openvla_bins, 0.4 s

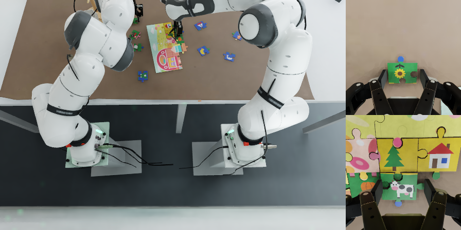R 24 -476 1125, -1 33 94, -19 -93 32, 64. L -232 -547 1152, -1 33 95, 100 -4 3, 68. Camera 913, 1 -33 -94

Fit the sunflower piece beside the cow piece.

128 128 128 128 128 128 231 127 128 125 127 128 128 138
